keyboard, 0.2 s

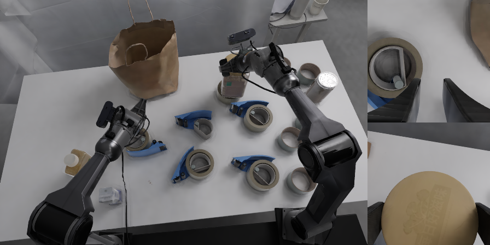R 144 662 520, -15 80 58, 96 -1 27, 92. L -205 720 335, -16 89 42, 43 -32 84, 21. Camera 871, -5 91 42, 100 6 0

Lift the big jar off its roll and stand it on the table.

R> x15 L> x1
